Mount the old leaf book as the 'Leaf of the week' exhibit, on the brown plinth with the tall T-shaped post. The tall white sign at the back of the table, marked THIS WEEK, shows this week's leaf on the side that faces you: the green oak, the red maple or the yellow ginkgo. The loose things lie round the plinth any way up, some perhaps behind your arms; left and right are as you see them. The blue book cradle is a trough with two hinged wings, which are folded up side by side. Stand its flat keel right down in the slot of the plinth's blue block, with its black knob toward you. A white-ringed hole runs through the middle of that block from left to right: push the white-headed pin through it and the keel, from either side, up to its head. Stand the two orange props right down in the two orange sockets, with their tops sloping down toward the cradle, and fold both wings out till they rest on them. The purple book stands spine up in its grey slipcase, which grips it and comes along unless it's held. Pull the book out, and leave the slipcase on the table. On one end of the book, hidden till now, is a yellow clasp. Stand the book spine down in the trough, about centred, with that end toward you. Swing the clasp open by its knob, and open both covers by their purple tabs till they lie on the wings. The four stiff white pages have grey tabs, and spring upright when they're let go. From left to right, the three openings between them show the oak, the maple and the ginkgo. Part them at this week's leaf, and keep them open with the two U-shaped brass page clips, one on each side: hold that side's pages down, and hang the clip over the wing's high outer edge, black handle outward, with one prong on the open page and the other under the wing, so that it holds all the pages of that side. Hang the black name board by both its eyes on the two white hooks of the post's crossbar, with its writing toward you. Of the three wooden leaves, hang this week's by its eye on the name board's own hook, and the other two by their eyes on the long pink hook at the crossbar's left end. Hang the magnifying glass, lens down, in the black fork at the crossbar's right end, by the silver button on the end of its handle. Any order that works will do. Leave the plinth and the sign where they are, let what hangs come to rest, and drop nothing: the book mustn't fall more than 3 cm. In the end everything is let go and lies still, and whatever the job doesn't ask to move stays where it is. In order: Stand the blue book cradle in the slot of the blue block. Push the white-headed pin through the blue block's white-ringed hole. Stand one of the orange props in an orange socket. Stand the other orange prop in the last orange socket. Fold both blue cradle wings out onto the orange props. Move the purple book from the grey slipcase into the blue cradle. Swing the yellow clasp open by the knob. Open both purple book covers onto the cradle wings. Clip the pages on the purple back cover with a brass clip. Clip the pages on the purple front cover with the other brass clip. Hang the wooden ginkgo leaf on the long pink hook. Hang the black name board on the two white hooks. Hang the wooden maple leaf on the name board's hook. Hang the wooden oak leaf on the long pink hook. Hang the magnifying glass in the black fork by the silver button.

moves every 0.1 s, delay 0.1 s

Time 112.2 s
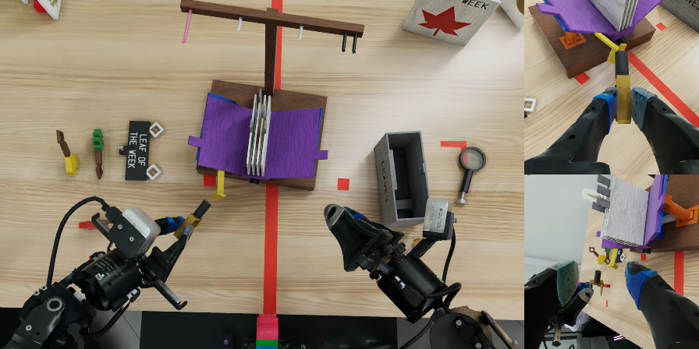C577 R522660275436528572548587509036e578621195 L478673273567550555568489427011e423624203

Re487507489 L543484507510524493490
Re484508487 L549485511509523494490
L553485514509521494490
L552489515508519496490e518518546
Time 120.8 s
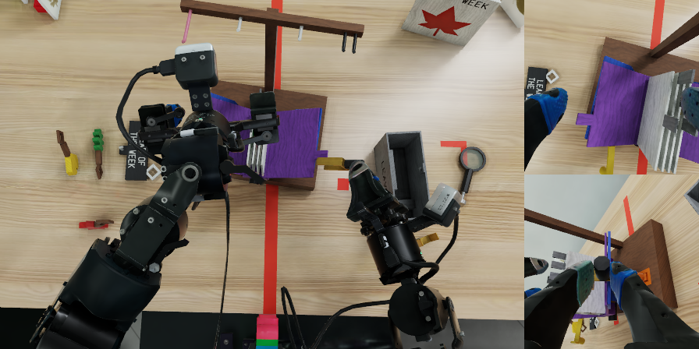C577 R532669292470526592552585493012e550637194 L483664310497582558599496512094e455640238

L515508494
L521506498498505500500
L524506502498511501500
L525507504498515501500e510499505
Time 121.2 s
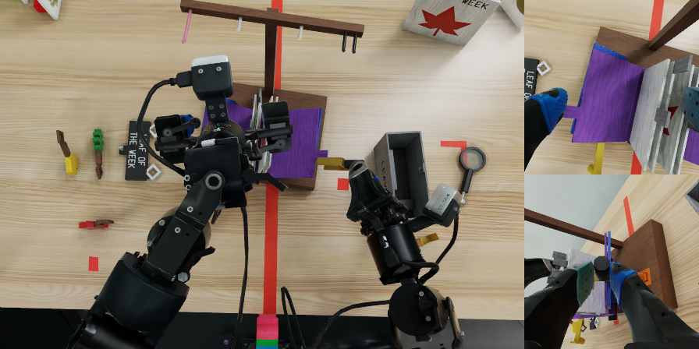C577 R532669292470526592552585493012e550637194 L489667309498583556600498507094e461642236

L524508505498517500500e506498507
L521513505497517500500
L517515506498517501500
L514518504498515501500
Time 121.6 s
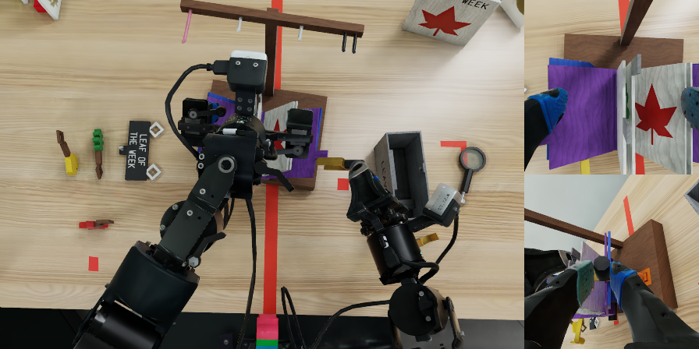C577 R532669292470526592552585493012e550637194 L498672312510584553598499482094e463641239

L510520503497512501500e492495511
L505515502498507500500e490495510
L501510501499503500500
L501505499
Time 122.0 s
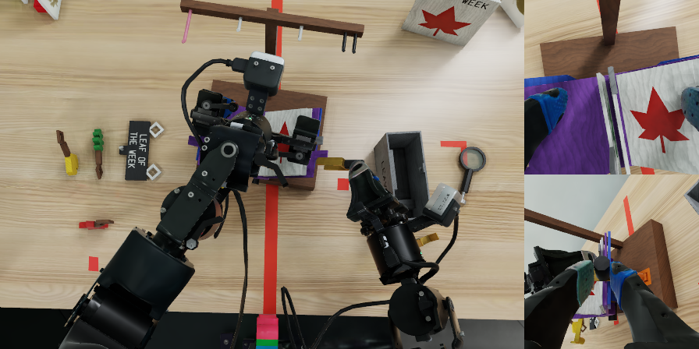C577 R532669292470526592552585493012e550637194 L500677314515585550596500472094e461639242

L502502498
L502501498
L502501499
L502501499
L502501498
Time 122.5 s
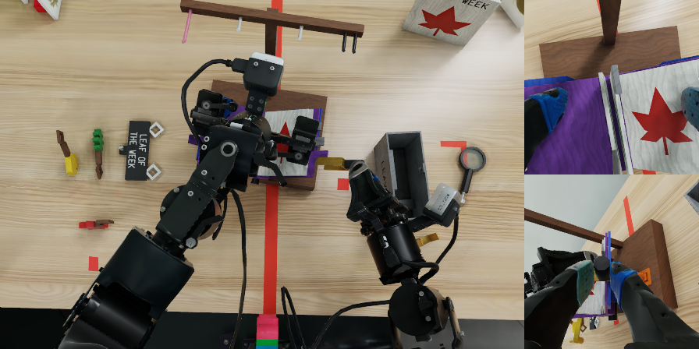C577 R532669292470526592552585493012e550637194 L500678314515585550596500472094e461639242

L502501498
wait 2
R499500499
R498501498
R495503496
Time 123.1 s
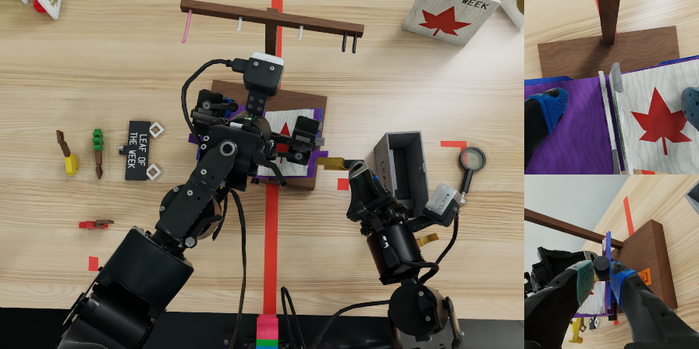C577 R531669292470526592552585493012e550637194 L500678314516585550596499471094e461639242

R492504496499500500490
R489507497 Le493497505
R489509499 Le491496506
R488510501e501502505
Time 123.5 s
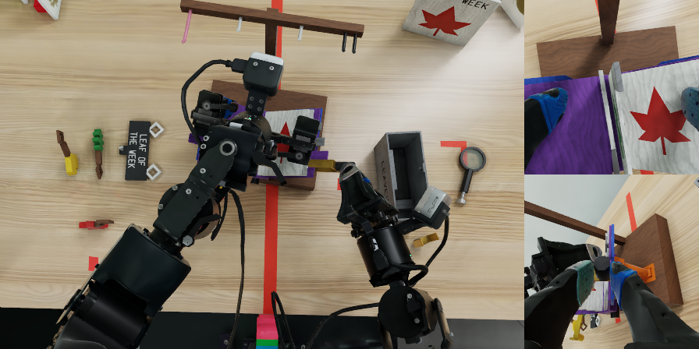C577 R528671291470526592552585492012e549637194 L500678314516585550596499471094e460639243

R488508502e503503507 L499499501
R488508501 L498500502
R490509501 L498500501
R493506501 L498498500
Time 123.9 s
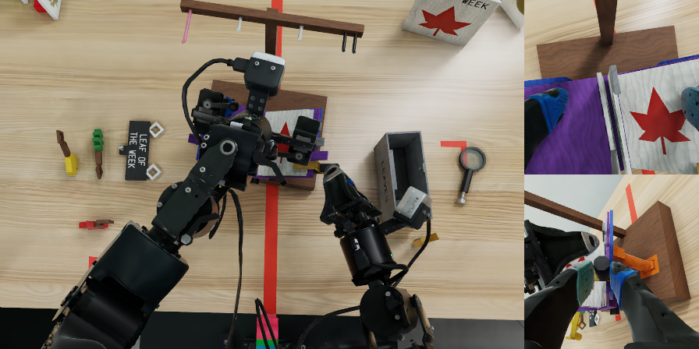C577 R523674291470526592552585493012e548638195 L500678314516585550596499471094e459638244

R495503501 L500496500
R499502501e507500503 L499493499500499500500e493496505
Re510500503 L499490499e493496506
R500502499 L499485500501499501500
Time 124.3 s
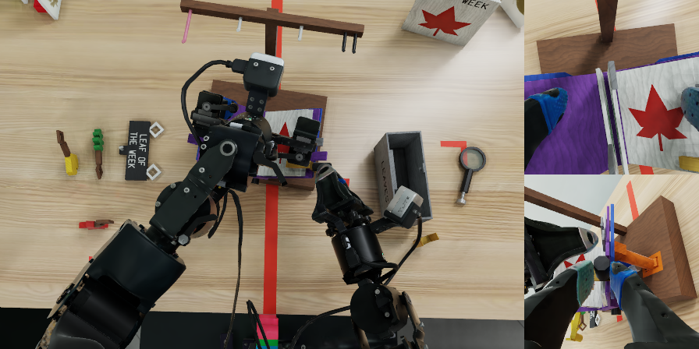C577 R521675292470526592552585493012e548639197 L500676313515586549596499472094e458638244

L499483499
R501502499 L499486501
R501502499 L497490502
L497494502
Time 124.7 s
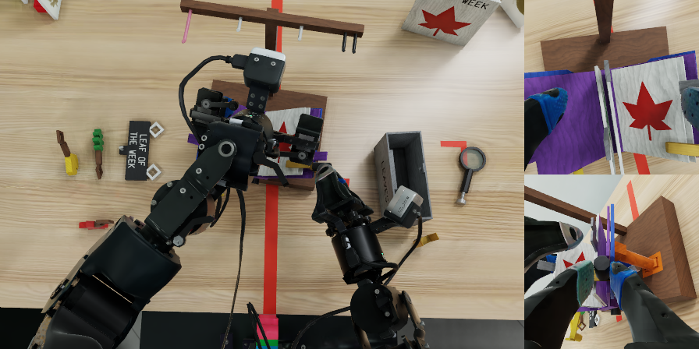C577 R521675292470526592552585493012e549639197 L501672312516586548596498472094e456637245

L497496503
L497498503
L497498503
L497498503
L497498503
L498499502
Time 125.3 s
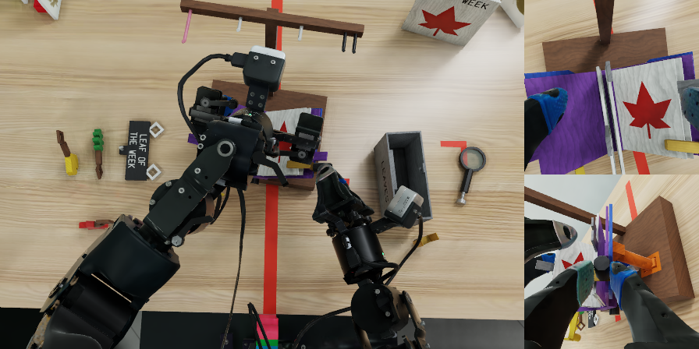C577 R522675292470526592552585493012e550639197 L500671312516586549596498473094e456637246

hold
hold
hold
R500500500500500500514
R500500500500500500510
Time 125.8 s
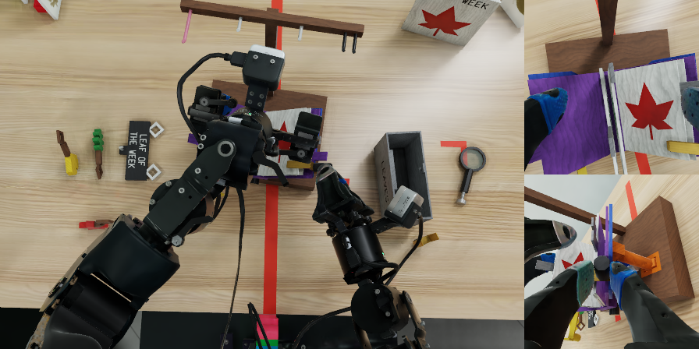C577 R522675292470526592552585493014e550639197 L500671312515586549596499473094e456637246

R500500500500500500506
hold
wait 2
R502498495
R503497489
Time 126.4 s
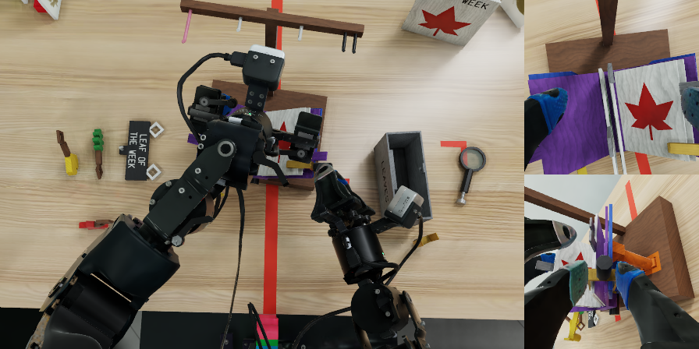C577 R522675291470526592552585493021e550638195 L500671312515586549596499473094e456637246

R508495478500499499500
R513493471501499497500
R525499471502495488500
R533505474503490479500
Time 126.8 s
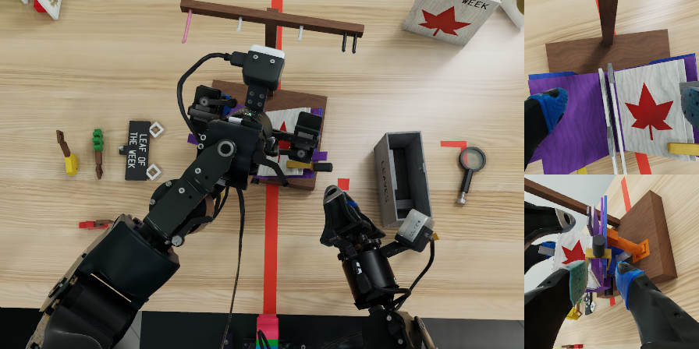C577 R527675281469529590558581494021e556633189 L500671312515586549596499473094e456637246

R539508476504489475500
R539510476503488475500
R539512476503488474500
R540513476503488473500
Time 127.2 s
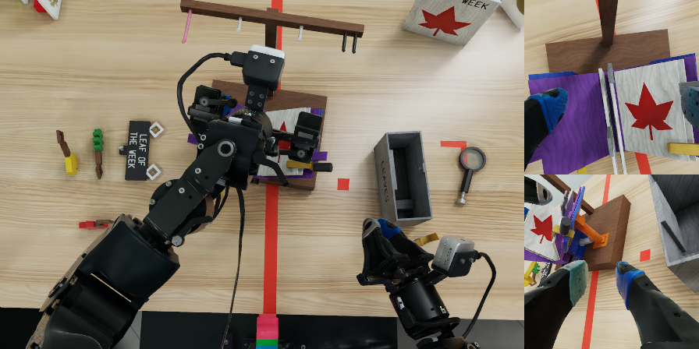C577 R542678272466536587584554511021e567625186 L500671312515586549596499473094e456637246

R539513475502488474500
R540513475502488474500
R539513475502488475500
R539514476502488475500
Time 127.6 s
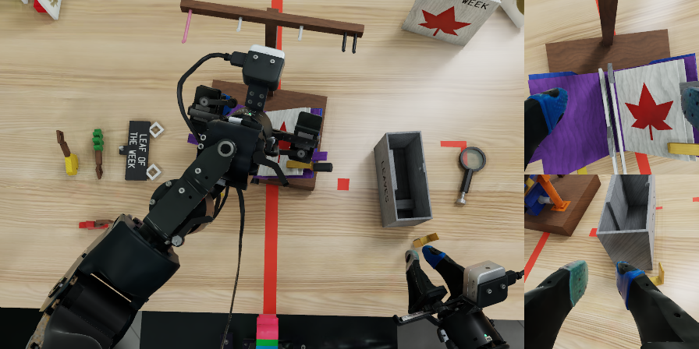C577 R558683262466545582594519528021e574618186 L500671312515586549596499473094e456637246

R527516491501491480500
R516519505501495486500
R503514515501498494500
R497511516
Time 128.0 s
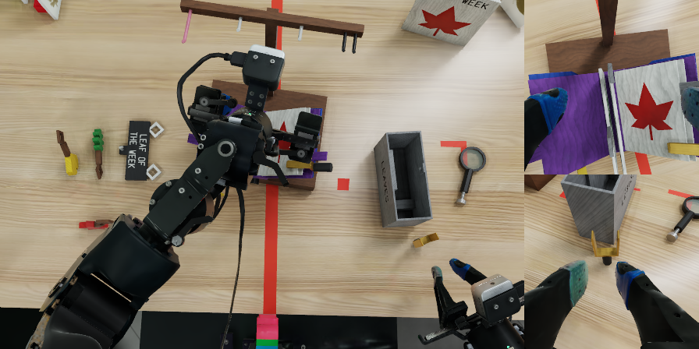C577 R566689261469551580593498537021e576618189 L500671312515586549596499473094e456637246

R495506510
R497503503
R499501499
R498501499
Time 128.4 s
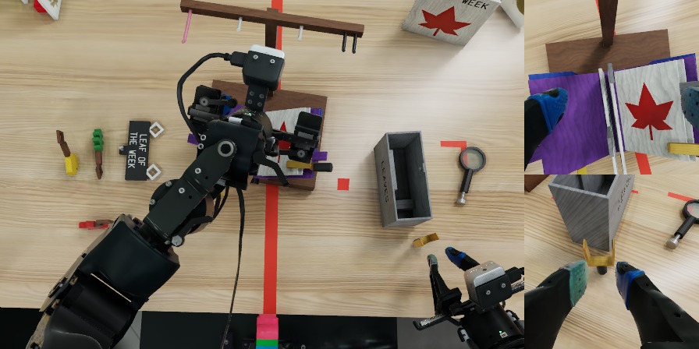C577 R565691264469551580593498537021e576621191 L500671312515586549596499473094e456637246

hold
hold
hold
hold
R497503505500499500531
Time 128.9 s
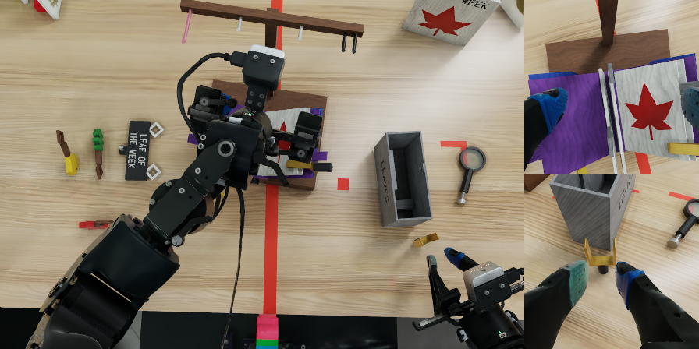C577 R565691264469551580593498537021e575621191 L500671312515586549596499473094e456637246

R496507509500499500531
R495508512500500500518
R494508511
R495506509
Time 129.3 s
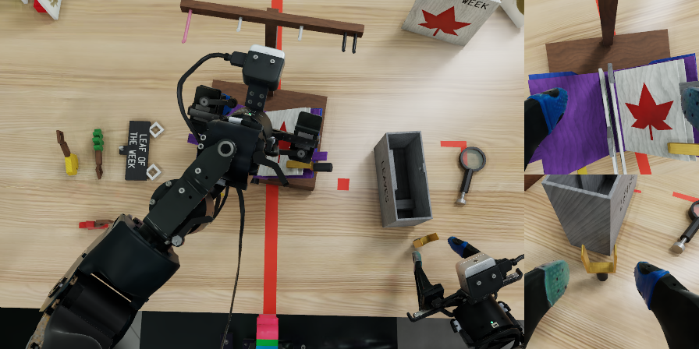C577 R563694268469551580593498538051e574624193 L500671312515586549596499473094e456637246

R497504507
R499502503
hold
hold
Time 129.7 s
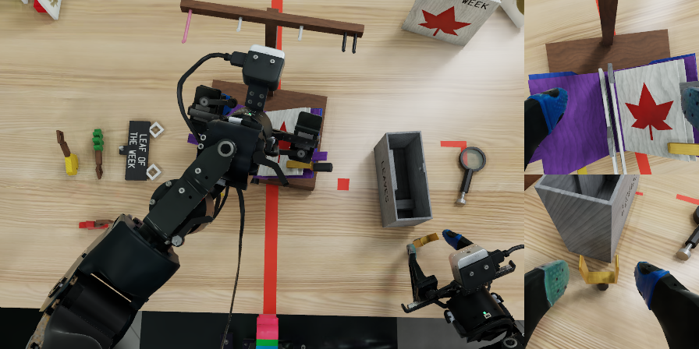C577 R562695269469551580593498537051e574626195 L500671312515586549596499473094e456637246

hold
R499500500499499500460 L499499497504502501460
R500500500499499500460 L498497494508504503460
R500500501500500500462 L497495486515508506460
